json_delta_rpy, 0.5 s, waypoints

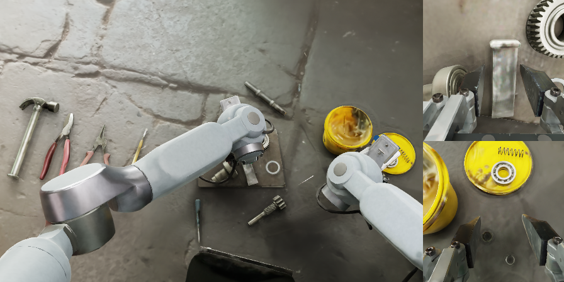R 560 -285 76, 41 -31 -85, -56 -83 4, 46. L 532 13 20, 14 -6 -99, 51 -85 12, 36. Camera 109 -4 1187, 36 9 -93, 24 -97 0

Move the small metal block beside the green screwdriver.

{"right": {"position": {"x": -24.1, "y": 39.4, "z": -4.0}, "rotation": {"roll": -1.6, "pitch": -4.3, "yaw": -5.8}, "grip": 0.40}, "left": {"position": {"x": 0.7, "y": -0.4, "z": -0.7}, "rotation": {"roll": 0.1, "pitch": -0.1, "yaw": -0.4}, "grip": 0.00}}
